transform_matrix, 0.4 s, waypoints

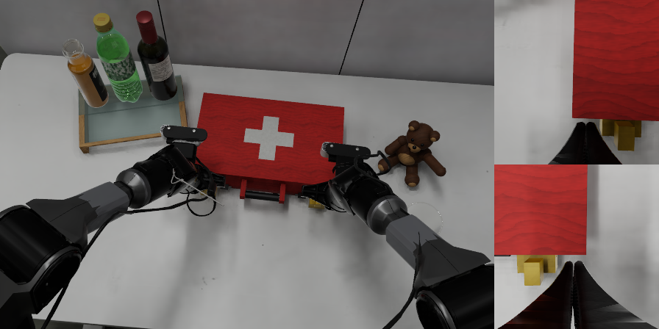R 368 -159 61, 31 0 -95, -2 -100 -1, 0. L 375 126 61, 32 0 -95, -1 -100 0, 0. Camera 4 -22 954, 42 4 -91, 10 -99 0
right matrix: 0.951 -0.022 0.307 0.368 -0.024 -1.000 0.001 -0.159 0.307 -0.009 -0.952 0.061; gripper: 0.000
left matrix: 0.949 -0.012 0.316 0.375 -0.012 -1.000 -0.003 0.126 0.316 -0.001 -0.949 0.061; gripper: 0.000

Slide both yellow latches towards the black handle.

right matrix: 0.951 -0.020 0.308 0.367 -0.023 -1.000 0.005 -0.157 0.307 -0.012 -0.952 0.028
left matrix: 0.950 -0.014 0.313 0.374 -0.014 -1.000 -0.003 0.126 0.313 -0.002 -0.950 0.027
